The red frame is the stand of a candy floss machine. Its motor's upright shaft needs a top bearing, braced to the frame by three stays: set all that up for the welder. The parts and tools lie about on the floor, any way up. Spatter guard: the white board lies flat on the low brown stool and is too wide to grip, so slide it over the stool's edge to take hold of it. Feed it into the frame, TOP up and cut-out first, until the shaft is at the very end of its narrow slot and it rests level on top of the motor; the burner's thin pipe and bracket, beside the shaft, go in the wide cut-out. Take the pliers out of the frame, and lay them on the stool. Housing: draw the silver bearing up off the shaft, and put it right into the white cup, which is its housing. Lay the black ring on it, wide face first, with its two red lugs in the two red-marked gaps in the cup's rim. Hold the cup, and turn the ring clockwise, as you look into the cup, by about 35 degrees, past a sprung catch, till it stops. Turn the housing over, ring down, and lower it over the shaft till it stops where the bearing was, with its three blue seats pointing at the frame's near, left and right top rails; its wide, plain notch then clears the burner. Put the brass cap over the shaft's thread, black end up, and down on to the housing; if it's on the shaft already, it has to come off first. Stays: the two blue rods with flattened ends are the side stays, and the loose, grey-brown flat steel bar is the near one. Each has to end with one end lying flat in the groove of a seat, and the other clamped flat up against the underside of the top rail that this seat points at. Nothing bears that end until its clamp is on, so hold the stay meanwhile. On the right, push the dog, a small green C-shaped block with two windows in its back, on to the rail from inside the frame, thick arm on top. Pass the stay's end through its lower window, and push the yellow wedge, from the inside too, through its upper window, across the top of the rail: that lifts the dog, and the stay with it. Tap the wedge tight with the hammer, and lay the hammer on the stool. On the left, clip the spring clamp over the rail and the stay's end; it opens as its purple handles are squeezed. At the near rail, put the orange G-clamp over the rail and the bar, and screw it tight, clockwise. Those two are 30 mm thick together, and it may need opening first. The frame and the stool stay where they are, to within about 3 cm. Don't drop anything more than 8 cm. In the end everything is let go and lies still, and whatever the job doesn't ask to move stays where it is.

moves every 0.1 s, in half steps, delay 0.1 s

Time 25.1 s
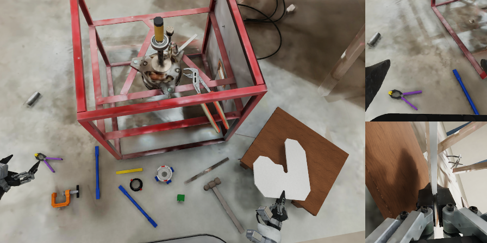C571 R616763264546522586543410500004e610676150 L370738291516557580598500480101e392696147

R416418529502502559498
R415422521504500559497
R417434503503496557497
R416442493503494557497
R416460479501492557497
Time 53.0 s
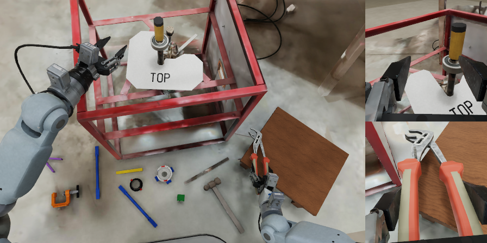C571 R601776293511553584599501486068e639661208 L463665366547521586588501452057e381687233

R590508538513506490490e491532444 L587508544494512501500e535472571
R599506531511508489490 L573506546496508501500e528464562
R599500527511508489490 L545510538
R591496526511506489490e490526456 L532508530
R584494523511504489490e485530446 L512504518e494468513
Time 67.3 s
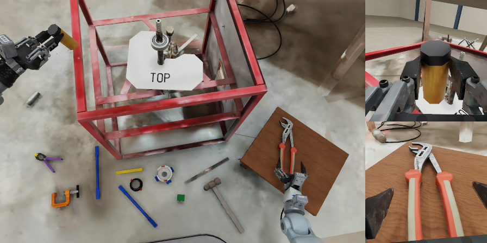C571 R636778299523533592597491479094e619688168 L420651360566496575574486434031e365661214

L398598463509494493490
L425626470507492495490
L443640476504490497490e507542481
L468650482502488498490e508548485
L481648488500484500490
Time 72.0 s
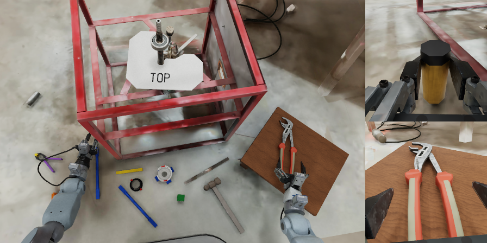C571 R636778299523533592597491479094e619688168 L404812338513524596599500487031e404722211

L496508501
L496508501e522512505
L494510501e524512505
L490512499
L491516495
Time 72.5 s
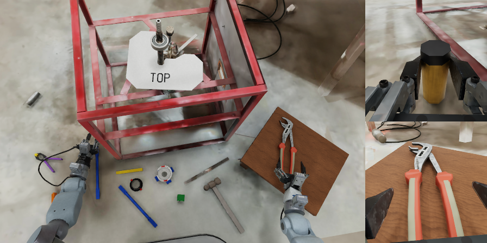C571 R636778299523533592597491479094e619688168 L405812340513523596599500487031e408723213

L500500500500500500490
L500500500
hold
hold
hold
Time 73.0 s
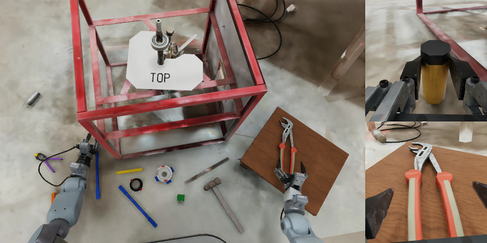C571 R636778299523533592597491479094e619688168 L405813340513522597599500487031e409724213

L498502498500500500526
L498502498500500500526
L498502498500500500523
L500500500500500500507
L499494494
L498486488
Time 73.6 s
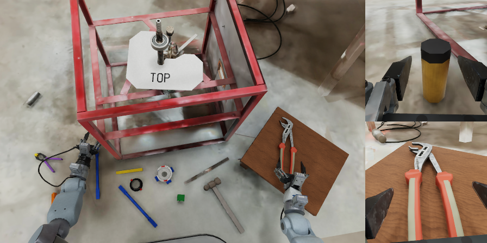C571 R636778299523533592597491479094e619688168 L405812340513522597599500487055e408723212

L497476475
L500468468e469494427
L503462464e472492424
L496456465
L497472479
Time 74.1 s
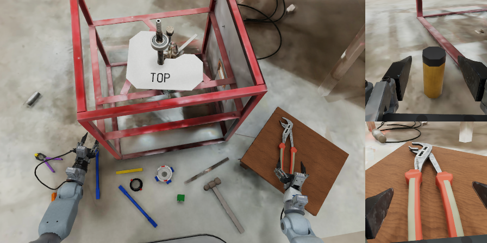C571 R636778299523533592597491479094e619688168 L404806333513523597599500487055e402722200

L505490493
L504500501
hold
hold
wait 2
L500512488498506498540
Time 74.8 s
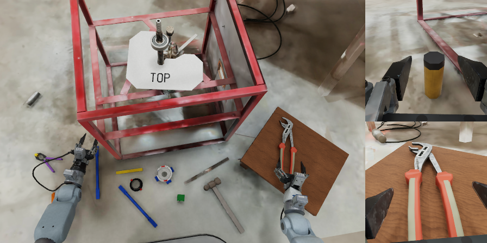C571 R636778299523533592597491479094e619688168 L404803332513522597599500486055e399720197

L501520478499514496540
L497532459497524496535
L499538447495530495516
L514538419492534501506
L535530400489536507500e487492464
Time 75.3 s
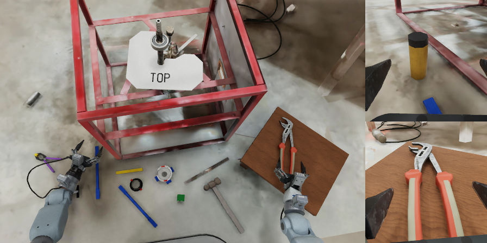C571 R636778299523533592597491479094e619688168 L407809322534523591594495466100e399720198

L564514391486534512500e466476419
L578492397488528515500
L609474407490532517500
L624470411488534517500
L636466427486538516500e464454453
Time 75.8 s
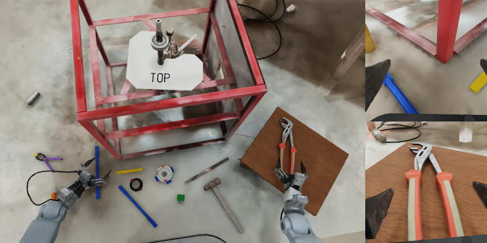C571 R636778299523533592597491479094e619688168 L421812299551539576583501444101e390712184

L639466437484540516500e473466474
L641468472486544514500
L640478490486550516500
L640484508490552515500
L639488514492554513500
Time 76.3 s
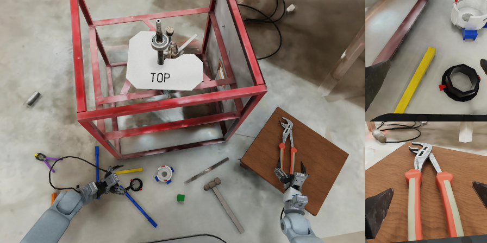C571 R636778299523533592597491479094e619688168 L454809284566560545556501417101e384706183

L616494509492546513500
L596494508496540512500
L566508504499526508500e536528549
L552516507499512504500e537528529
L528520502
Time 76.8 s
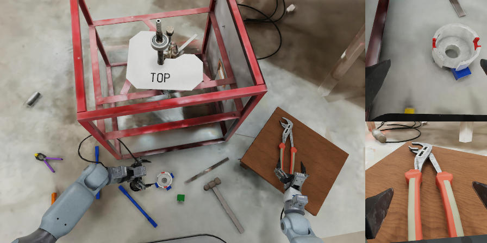C571 R636778299523533592597491479094e619688168 L483809285571569514520500402101e393715203

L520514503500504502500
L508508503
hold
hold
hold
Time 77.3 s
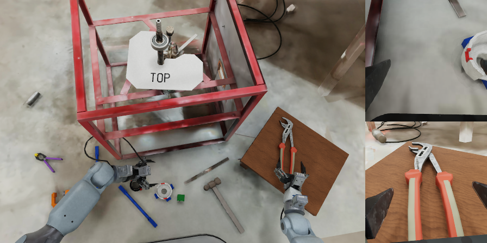C571 R636778299523533592597491479094e619688168 L487811286570570513518500402101e396717205

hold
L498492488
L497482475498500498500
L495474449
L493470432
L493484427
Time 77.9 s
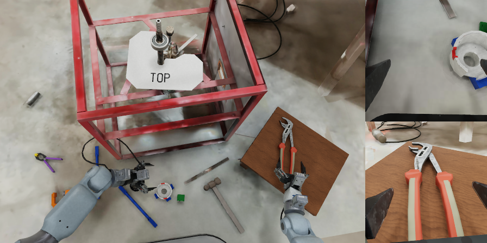C571 R636778299523533592597491479094e619688168 L485808279571570512518499402101e392715200

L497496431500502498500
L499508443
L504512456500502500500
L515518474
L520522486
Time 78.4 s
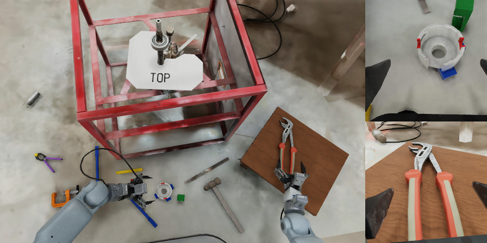C571 R636778299523533592597491479094e619688168 L484809266571570512517499401101e388711192

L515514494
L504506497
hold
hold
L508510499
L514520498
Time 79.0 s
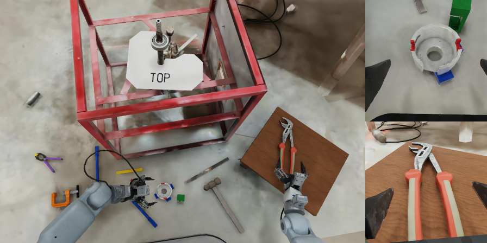C571 R636778299523533592597491479094e619688168 L487811265571570511516499401101e390713192

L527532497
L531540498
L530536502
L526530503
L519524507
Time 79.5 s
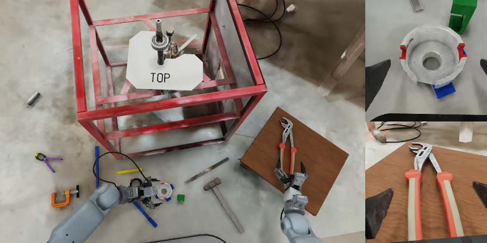C571 R636778299523533592597491479094e619688168 L493819265571569511516499401101e396718194

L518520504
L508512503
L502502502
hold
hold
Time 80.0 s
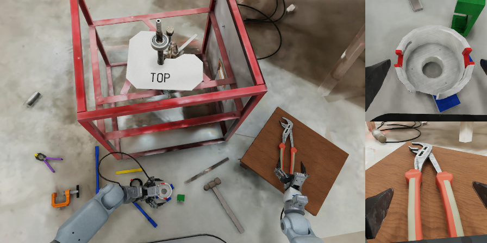C571 R636778299523533592597491479094e619688168 L496823265571569511516499401101e399720195

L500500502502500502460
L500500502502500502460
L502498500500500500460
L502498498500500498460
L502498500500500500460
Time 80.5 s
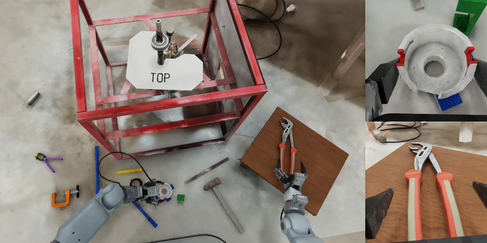C571 R636778299523533592597491479094e619688168 L496823265570570512516500401076e399720195

L502498500500500500460
L500472500
L500448500
L506430503
L510428501
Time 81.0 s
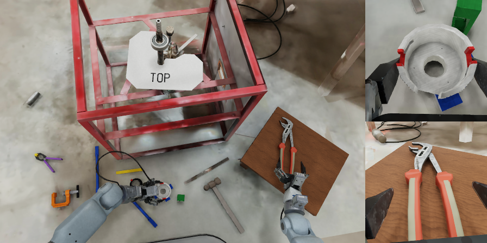C571 R636778299523533592597491479094e619688168 L495818265570571511517500401076e396718194

L508454499
L508480501
L504494499
L502494498
L504494499
L504494499
L504496499
L504496499
L502496500
L502496500
L504496501
L504496501
L502496498
L502496498
L504496501
L504496501
L502496500
L502496500
L502496500
L502496500
L504496501
L502496500
hold
L502496500
L502496500
R490492503503500494508 L501486496503502494490
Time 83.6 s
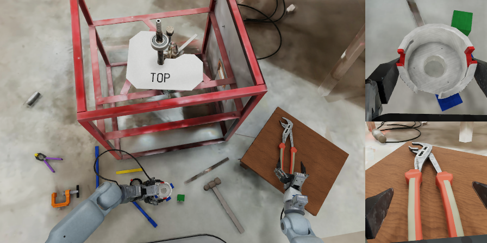C571 R636778299523533592597491479094e619688168 L496810265570570512516500401076e393716193

R481484504506498487508 L497478492507504491490
R463472507513498477506 L490464485512508485490
R454462510516498470500e456542480 L488450480515512480490
R440456510518498466500e447550477 L483432478519514474490
R442446511521500462500 L481416475520516468490
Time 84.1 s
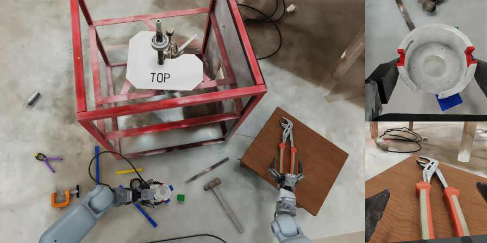C571 R628771300526519594594473479101e613693165 L495800262580558512509508401076e388711189

R438442510521498460500 L477398475517516464490
R434440508519498460500 L474384481517516462490
R437440504519500462500 L473374488511514463490e478472485
R437438504519500462500 L477370493504514466490e483478490
R437440502519500462500 L483366504500512470490
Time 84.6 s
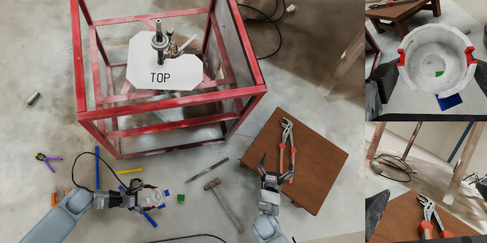C571 R612756302527491596578444473101e602703162 L489771256596527505500519402076e380702186

R437440500519498462500 L487364508497510473490
R438442498519500462500 L492362513493508477490
R440444496519500462500e469524502 L498362514490508481490e488484500
R438448496519500462500 L506364515488506484490e492486497
R440448494521502462500 L510358517486502484490
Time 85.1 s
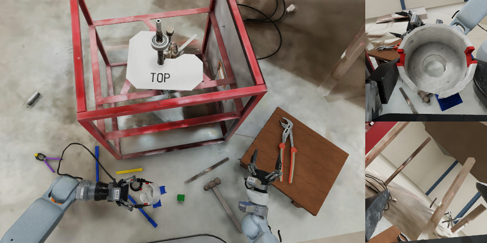C571 R595740301518466592555425462101e595709162 L487736258600505497496511401076e375695187

R438450494521500462500 L515362512483502490490
R436454494521500462500 L518362514483502492490
R436456494523502463500 L526360514483500494490
R434458494523500463500 L530362514482498496490
R436460494523500463500 L535362511482496498490e491482505
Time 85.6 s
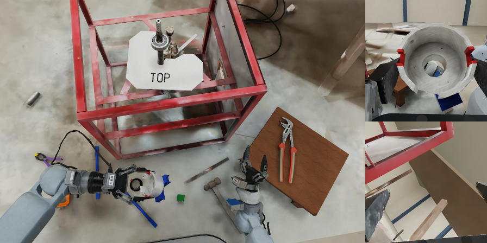C571 R579726299502444583526420445101e591714166 L491701263600495497497493400076e371688189

R438460494523500465500e480522518 L537364509482494500490e495490507
R436460496525500465500e480522518 L541362507482492502490
R444460495525502465500 L546368506481492506490
R444464497525502463500 L554374505483488508490
R444464497525500465500 L558376503485486510490
